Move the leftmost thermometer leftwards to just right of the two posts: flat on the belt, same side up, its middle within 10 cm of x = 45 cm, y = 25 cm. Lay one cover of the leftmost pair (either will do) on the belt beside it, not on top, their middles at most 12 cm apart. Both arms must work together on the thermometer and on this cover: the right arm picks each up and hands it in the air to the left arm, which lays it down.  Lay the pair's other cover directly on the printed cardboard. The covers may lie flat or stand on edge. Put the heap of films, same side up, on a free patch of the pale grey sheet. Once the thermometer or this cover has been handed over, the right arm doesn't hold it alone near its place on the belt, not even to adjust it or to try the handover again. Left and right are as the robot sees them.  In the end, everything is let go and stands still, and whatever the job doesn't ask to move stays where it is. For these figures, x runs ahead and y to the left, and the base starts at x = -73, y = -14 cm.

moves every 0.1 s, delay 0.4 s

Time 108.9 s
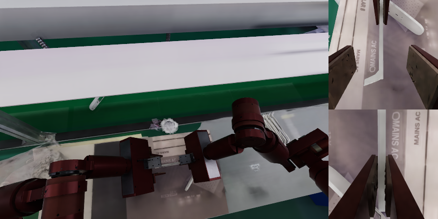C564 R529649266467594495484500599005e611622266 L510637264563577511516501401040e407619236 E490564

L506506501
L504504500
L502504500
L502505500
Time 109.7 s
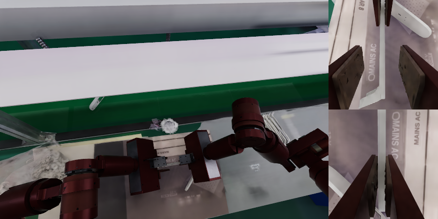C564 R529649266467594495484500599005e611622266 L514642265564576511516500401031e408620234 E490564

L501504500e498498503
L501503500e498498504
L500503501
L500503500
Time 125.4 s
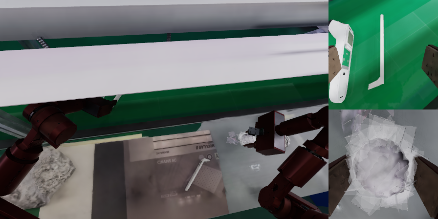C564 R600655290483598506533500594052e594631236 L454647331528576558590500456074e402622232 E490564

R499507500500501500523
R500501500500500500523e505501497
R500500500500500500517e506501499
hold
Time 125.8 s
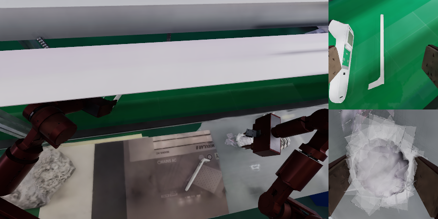C564 R601661290484598506534500594052e594632232 L454647331528576558590500456074e402622232 E490564

hold
hold
R500494500
R500488500
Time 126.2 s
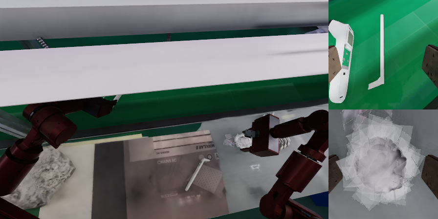C564 R601662290484598506534500594074e594632231 L454647331528576558590500456074e402622232 E490564

R500485500
R500485500
R501488501
R501488501e511499508
R500487500e513499509
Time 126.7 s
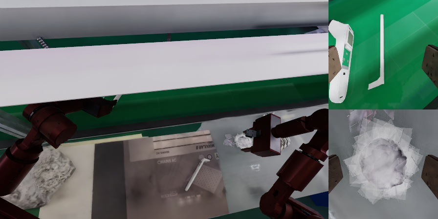C564 R600659289483598505534501594074e595632233 L454647331528576558590500456074e402622232 E490564

R501486500
R500486501
R500488501
R500494501
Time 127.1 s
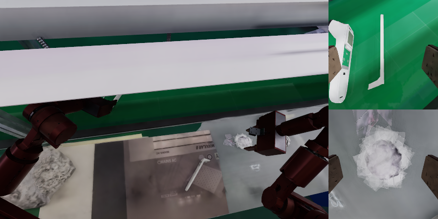C564 R601654289483598505534501594074e597631236 L454647331528576558590500456074e402622232 E490564

Re506500501
Re505500499
hold
hold
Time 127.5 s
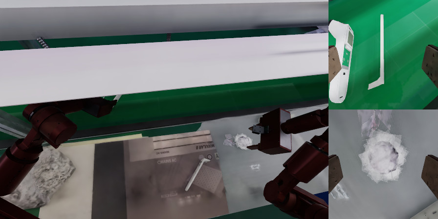C564 R600649289483598505534501594074e600630240 L454647331528576558590500456074e402622232 E490564

hold
hold
hold
hold
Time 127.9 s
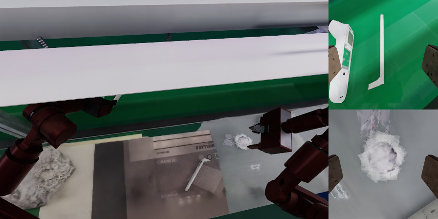C564 R600648290483598506534500594074e601630241 L454647331528576558590500456074e402622232 E490564

hold
hold
hold
hold
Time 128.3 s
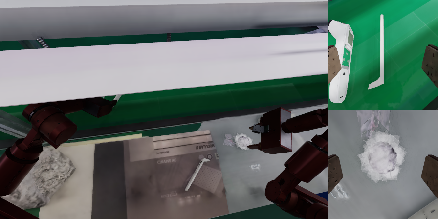C564 R600648290483598506534500594074e601630241 L454647331528576558590500456074e402622232 E490564

hold
hold
hold
hold
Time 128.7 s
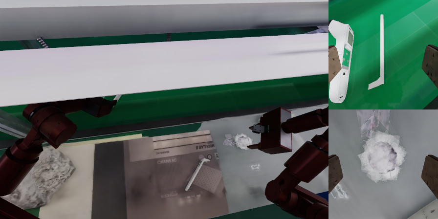C564 R600648290483598506534500594074e601630241 L454647331528576558590500456074e402622232 E490564

done
